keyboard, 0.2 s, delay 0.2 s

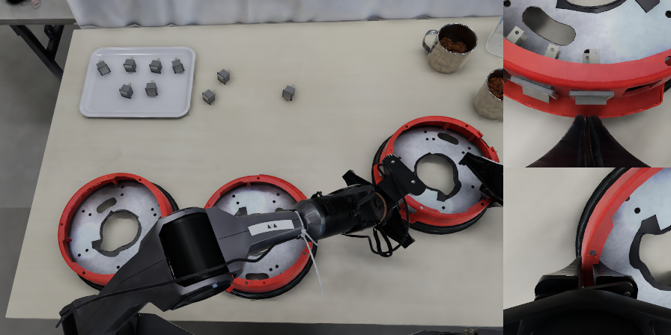R 394 797 258, 1 100 -3, -74 3 67, 9. L 204 801 248, 42 86 29, 57 -1 -82, 2. Camera 853, -6 92 39, 100 7 0

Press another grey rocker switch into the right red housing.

R> x9 L> x1
